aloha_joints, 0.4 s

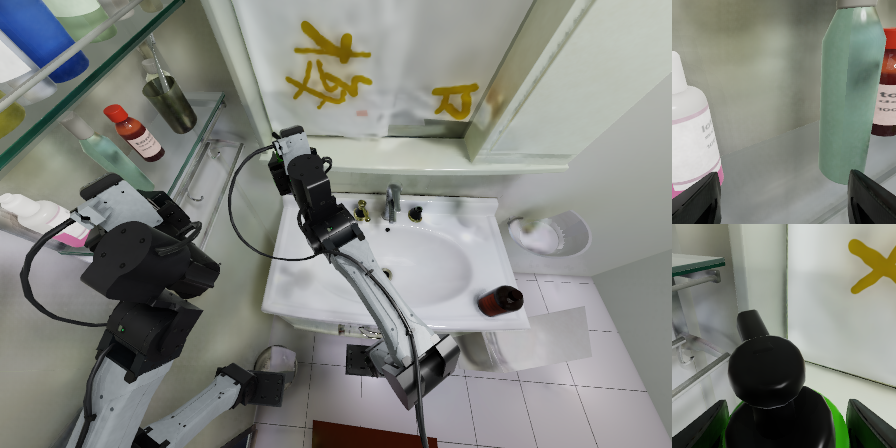R joints 36 83 88 -8 7 0, 440 -36 458, 96 27 -6, 27 -96 0, 56. L joints -21 66 90 -17 -79 9, 274 213 538, 71 71 2, 71 -70 -5, 64. Camera 20 -94 828, 50 -5 -86, -16 -99 -4
[-0.361, 1.149, 1.570, -0.300, -1.375, 0.162, 0.65, 0.626, 1.449, 1.537, -0.143, 0.129, 0.004, 0.57]

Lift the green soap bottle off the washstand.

[-0.423, 1.201, 1.631, -0.293, -1.372, 0.154, 0.66, 0.540, 1.684, 1.878, -0.267, 0.133, 0.008, 0.18]
